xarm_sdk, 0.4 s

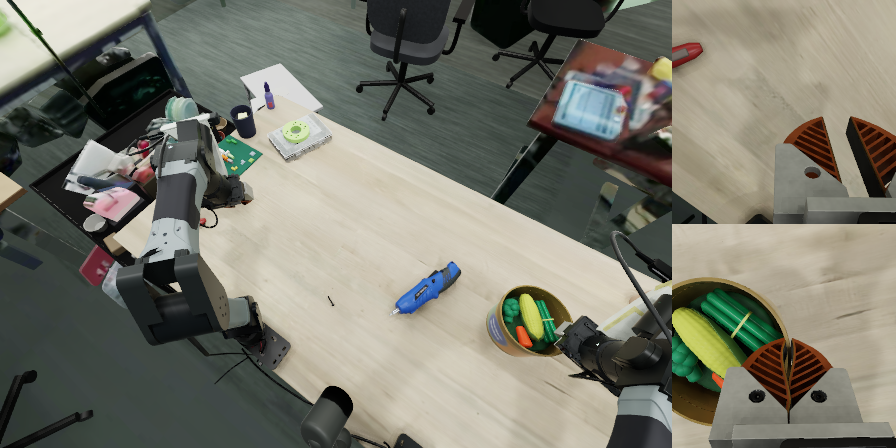R 321 -304 200, 39 -3 -92, -21 -98 -5, 4. L 207 440 164, 28 12 -95, 71 -69 12, 20. Camera 3 -5 807, 40 29 -87, 57 -82 0
right.set_servo_cartesian([320.6, -303.8, 200.2, -176.9, -22.5, -13.1])
right.set_gripper_position(33)
left.set_servo_cartesian([207.0, 439.5, 163.8, 172.8, -16.3, 48.0])
left.set_gripper_position(154)

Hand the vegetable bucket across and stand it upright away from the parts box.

right.set_servo_cartesian([301.7, -363.6, 186.8, -175.4, -22.4, -13.1])
right.set_gripper_position(0)
left.set_servo_cartesian([172.0, 491.9, 133.0, 174.8, -10.4, 53.7])
left.set_gripper_position(158)
